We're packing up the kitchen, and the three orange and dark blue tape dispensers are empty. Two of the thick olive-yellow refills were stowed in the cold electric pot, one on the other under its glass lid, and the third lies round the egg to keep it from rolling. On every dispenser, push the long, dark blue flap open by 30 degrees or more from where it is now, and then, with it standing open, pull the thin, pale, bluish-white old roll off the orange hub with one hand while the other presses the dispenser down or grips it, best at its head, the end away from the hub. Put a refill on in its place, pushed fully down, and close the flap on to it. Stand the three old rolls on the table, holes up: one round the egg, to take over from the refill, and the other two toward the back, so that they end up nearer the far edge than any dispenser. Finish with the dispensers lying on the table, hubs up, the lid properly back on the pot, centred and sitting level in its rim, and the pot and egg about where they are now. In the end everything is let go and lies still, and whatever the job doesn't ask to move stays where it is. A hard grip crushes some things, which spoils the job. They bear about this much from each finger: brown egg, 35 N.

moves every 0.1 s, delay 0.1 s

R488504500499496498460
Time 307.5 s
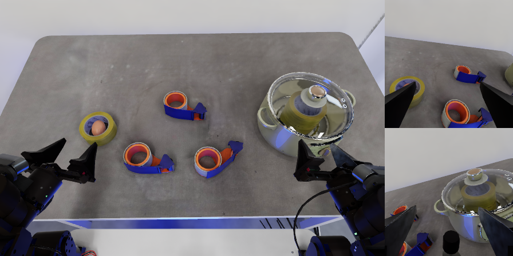C559 R571617310486517598594533507090 L438618310531523592594476475091

R477509500497493496460
R470513501496491494460 L506506500498506504500
R469514502496491492460 L512512500496512508500
R468513502496490492460 L517516499495517511500
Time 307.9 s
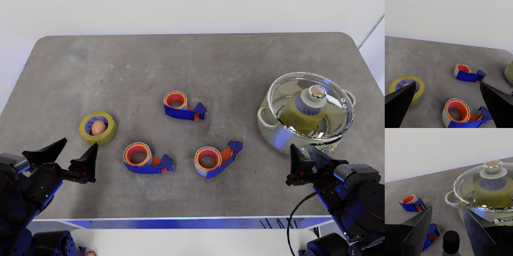C559 R561621309476523594594529517038 L439619310533525591593477472091

R467512502497490492470 L517515498496518512500
R466512502497490492488 L517513499497519512500
R466512502497489492500 L517513499497519512500
R466511502497489493500 L517513498497519512500
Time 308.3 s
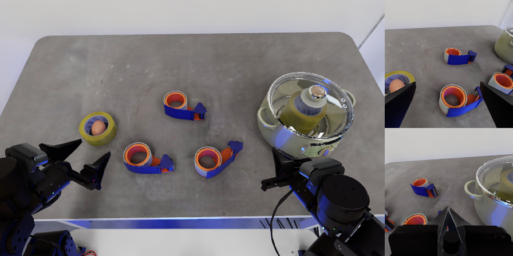C559 R547627310465532588593520530000 L445625310547537580588487454091

R464510501497488493500 L516513498496519512500
R463508501497488493500 L516513498496519512500
R463507502498488493500 L516513498497519512500
R463507501498487494500 L516513497497519511500
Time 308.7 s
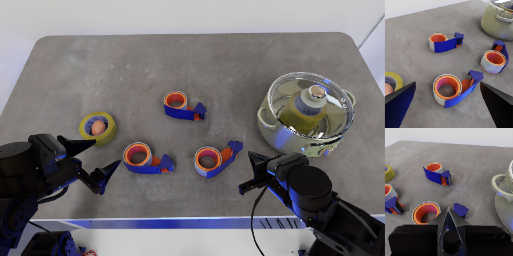C559 R534633310456542579589512543000 L450631310557550565576496436091

R462508501497486494500 L515513498496519511500
R461508500497486494500 L515512498496519511500
R460508500497486493500 L515513497496519511500
R461508500497487493500 L515514497496518512500
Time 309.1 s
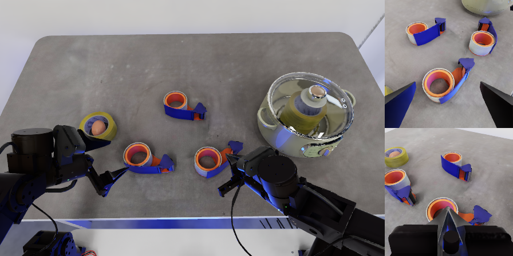C559 R519638311448552567581506559000 L456637309563563545557502418091

R461509500497487494500 L514515498496518512500
R461510500496487494500 L513514499496518512500
R461510499496486493500 L513514498496518511500
R464510499497487494500 L512514498496516510500
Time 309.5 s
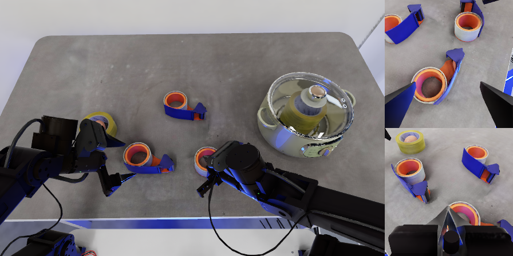C559 R506642311444560557572502569000 L461642309562573529539503408091

R470510498497489494500 L510513498496514509500
R475508499497491495500 L509509498497512508500
R485504499498494497500 L505505498498508505500
R488505498499495498500 L504505498498506503500
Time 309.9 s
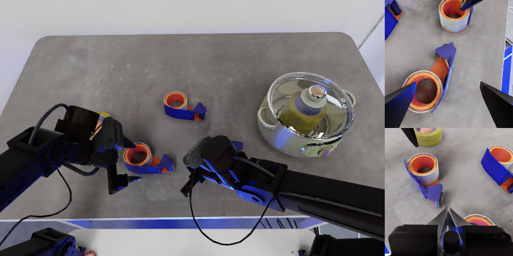C559 R496646312442566547564501577000 L464646309557581516524503403091

R487505498499496498500 L505505498498506503500
R486504499498495498500 L505505498498506504500
R488503499498496498500 L504504498498505503500
R490504499499496498500 L504504498498505503500
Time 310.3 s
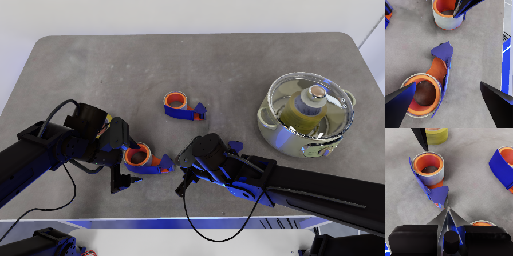C559 R492647312442568544560500580000 L466648309554583511517502402091

R491504499499497498500 L504504498498505502500
R490503499499497499500 L503504498498504502500
R490503498498496499500 L503504498498504502500
R493502498499497499500 L503502498498503502500
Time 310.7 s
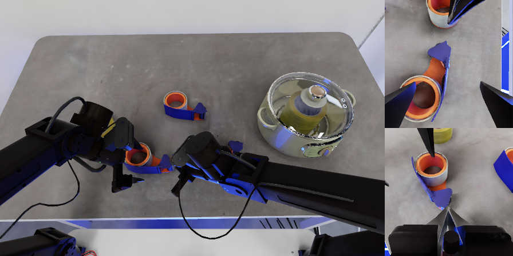C559 R490648312442570541557500582000 L467649309553585508513501401091

R496502499 L502501498
R497501499 L501501498
R497501499 L500501498
R497501500 L501501498
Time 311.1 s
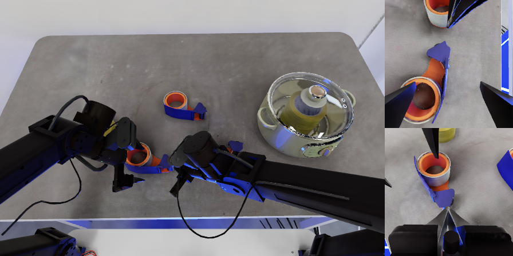C559 R489649311442571540556500583000 L467649309551585506511501401091

R497501500
hold
hold
hold
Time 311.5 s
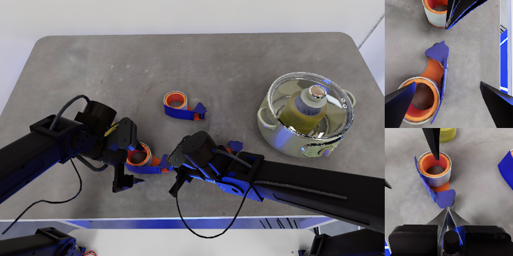C559 R488649311442571540556500583000 L468650308551586505511500401091

hold
R493507504 L507505494
R486513508 L514510489500499499500
R485517508 L517516487
R485515508 L517517489501497500500
R493514504 L511519495501497500500
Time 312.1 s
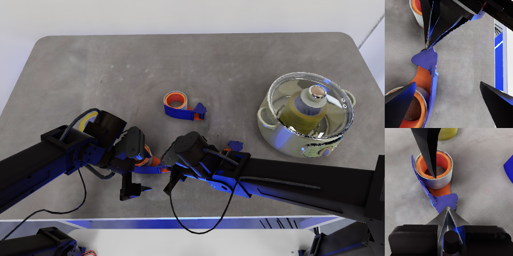C559 R483655314442572539556500583000 L474655303552585504510499400091

R500512500 L504520500501497500500
R505513496 L495514496
R507515495 L490506490
R506511496 L487501485
